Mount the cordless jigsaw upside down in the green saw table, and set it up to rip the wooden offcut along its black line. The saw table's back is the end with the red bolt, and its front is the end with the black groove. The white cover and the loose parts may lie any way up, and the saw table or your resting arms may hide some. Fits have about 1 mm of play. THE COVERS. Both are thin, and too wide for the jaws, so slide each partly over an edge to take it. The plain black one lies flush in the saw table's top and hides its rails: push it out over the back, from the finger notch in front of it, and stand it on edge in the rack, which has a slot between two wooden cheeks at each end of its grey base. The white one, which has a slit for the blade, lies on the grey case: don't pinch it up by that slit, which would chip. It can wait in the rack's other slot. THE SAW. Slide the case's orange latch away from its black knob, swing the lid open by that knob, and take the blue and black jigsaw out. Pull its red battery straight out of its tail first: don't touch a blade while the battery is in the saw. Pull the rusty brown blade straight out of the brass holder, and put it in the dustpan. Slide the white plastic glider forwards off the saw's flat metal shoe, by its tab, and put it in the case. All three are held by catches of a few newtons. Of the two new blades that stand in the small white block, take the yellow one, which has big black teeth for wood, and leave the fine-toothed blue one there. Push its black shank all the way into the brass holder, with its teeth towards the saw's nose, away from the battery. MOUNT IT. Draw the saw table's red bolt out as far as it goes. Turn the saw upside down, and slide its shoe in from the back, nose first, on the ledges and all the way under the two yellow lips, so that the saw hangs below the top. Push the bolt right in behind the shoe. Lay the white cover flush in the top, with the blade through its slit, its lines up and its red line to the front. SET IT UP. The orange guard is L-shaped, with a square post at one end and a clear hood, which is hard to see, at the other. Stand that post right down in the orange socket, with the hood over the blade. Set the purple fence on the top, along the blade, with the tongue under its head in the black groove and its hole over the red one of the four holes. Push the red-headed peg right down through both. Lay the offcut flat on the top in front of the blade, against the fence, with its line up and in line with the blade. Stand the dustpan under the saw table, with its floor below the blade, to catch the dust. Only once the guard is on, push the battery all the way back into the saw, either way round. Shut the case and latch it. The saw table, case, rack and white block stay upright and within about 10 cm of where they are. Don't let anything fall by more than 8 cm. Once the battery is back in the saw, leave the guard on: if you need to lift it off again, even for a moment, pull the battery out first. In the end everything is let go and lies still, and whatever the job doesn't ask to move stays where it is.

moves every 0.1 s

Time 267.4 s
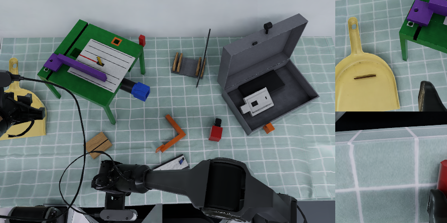C567 R471711273499600500400499501016 L421641316491572569599513498031

R502459507502502502490
R506455527509506507490
R511457546515510511490
R516459562521512515490
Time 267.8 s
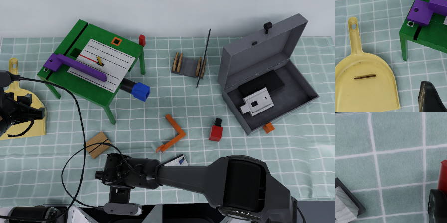C567 R475702278497600505400497505016 L421641316491572569599513498031

R516459569524513518490
R509453571527512521490
R503448571528511522490
R495442568528509524490 L512508499498505497500
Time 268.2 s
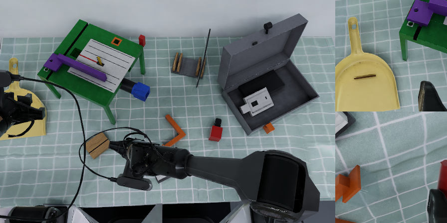C567 R480693300482593532404476515016 L421641316491572569599513498031

R491437565528508526490 L524516498496510493500
R487429556526505529490 L545527494493518487500
R485423549525502531490 L560534491492523482500
R486420532519495534490 L572531488495527475500
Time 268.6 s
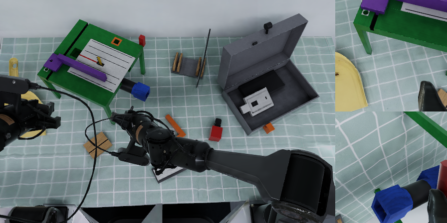C567 R477677319462573557416447511016 L432647314510576564599501483031

R488419517513489535490 L578526487497528470500
R493432500507485528490 L577513489502525466500
R497446489503484521490 L572503491505521463500
R499463489503489513490 L554495497507512468500
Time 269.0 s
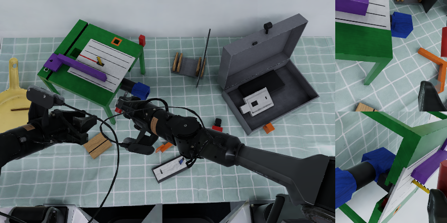C567 R474658321433551554437423495016 L460652309558560554581465452031

R500474494503495507490 L538491501508506473500
R500480499503499504490 L519495504504502483500
R500482502503501504490 L509500502501501492500
R500482502503501504490 L503503501
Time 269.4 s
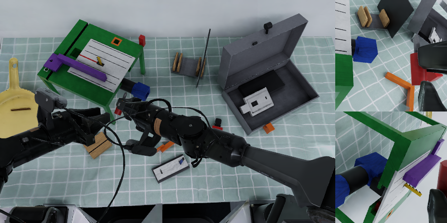C567 R474657320430550552438422493016 L467649309570544556572454447031

R500481502503501504490 L501506500
R500484502502501503490 L501506500
R500489502 L501506500
R499493502 L501506500
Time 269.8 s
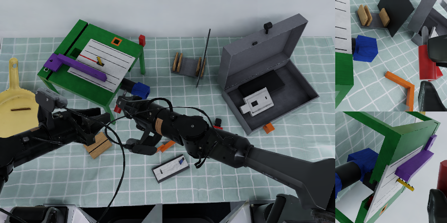C567 R474654320429547552440420491016 L467649309570545556571454448031

R499495502 L501504500
R500497502 L501502500
hold
hold
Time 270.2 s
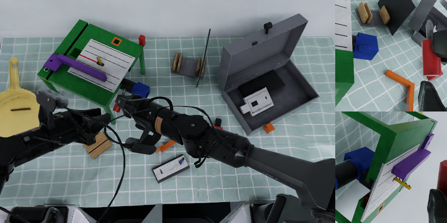C567 R474653320429547553441420491016 L467650309570545555571453448031

hold
L505504504500499499500
L509509509499498499500
L510510511499497499500
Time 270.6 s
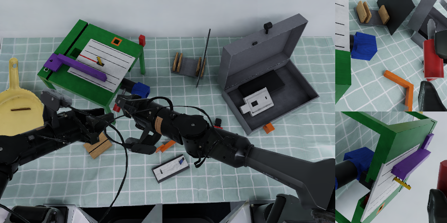C567 R474653320429547553441420491016 L469652311570545555571452449031

L509508511
L509506510
L509506509
L509506509
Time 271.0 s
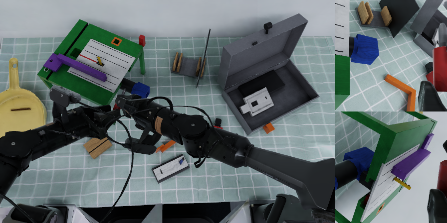C567 R474653320429547553441420491016 L472654314569545556572451451031

L509506509
L506503506
L503501503
hold
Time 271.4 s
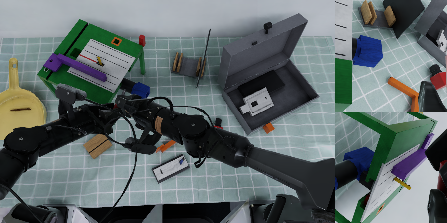C567 R474653320429547553441420491016 L473657316568546557573451452031

L501498500
L501499500501501500470
L501499500500501500470
L499500501500500500484
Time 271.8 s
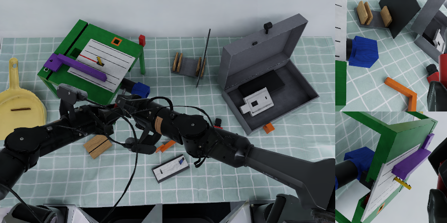C567 R474653320429547553441420491016 L474656316570545556572451451017

L499500500500500500485
L499500501500499501485
L499500501500499501485
hold
hold
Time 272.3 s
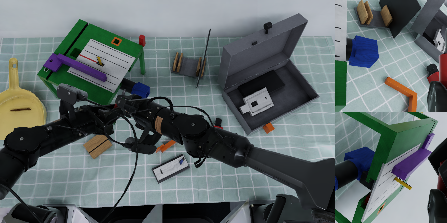C567 R474653320429547553441420491016 L474656316570545556572451451017

hold
hold
R500499500501499500517
R500499499501499500517
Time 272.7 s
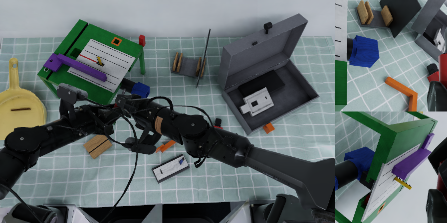C567 R474652320429547553441420492024 L474656316569546556572451451016

R500499500500500500513
L501500498
L502499497
R499502499 L503499497
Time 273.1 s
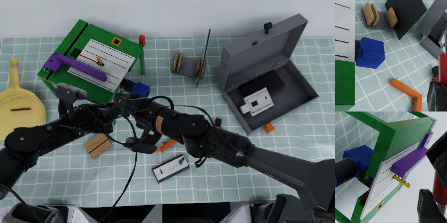C567 R474652320429546553441420491031 L473657317567546558574452452016

R499502499 L503499497
L502499498
L502499498
L501499499
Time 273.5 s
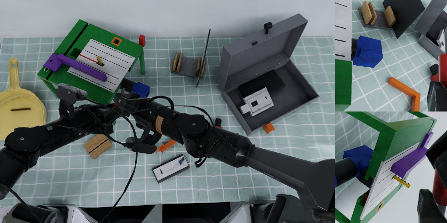C567 R474652320429546553441420491031 L474657316568546557573452452016

hold
hold
hold
hold
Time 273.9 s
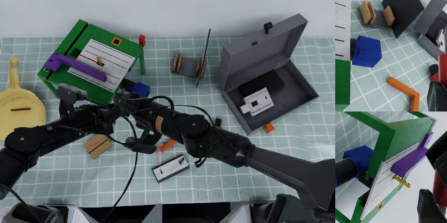C567 R474652320429546553441420491031 L474656316568546556573451452016

R507496493
R514491486
R522488481 L497495508495496496490
R525487479 L496490516491492492490
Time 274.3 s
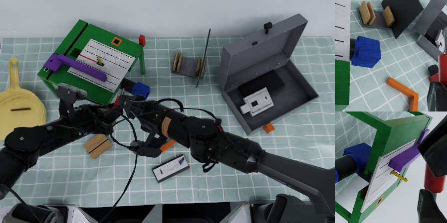C567 R477649318429546554442419492031 L474656316569546556572451452016

R518493485 L491484529482486485490
R509498491 L487481538477482481490
R504502495 L482482541473478479490
R502503496 L479485541471476478490
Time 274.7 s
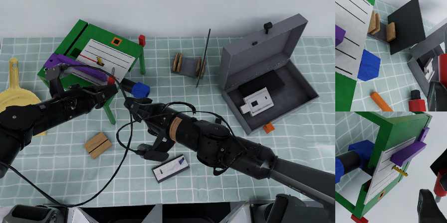C567 R481647315430546554441420492031 L470649328566545560565426483016

R502503496 L476491538471475477490
R502503496 L475495535471475476490
R502502497 L474499530471475476490
L474502527472474476490
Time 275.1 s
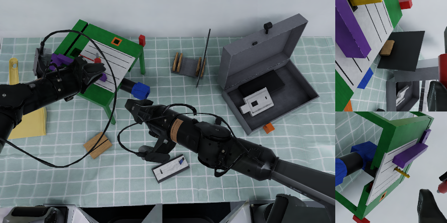C567 R482648314430547553441420492031 L462647339561547564541412525016

L473503525473473476490
L472504525473473476490
L470504525474473475490
L469504524475472475490
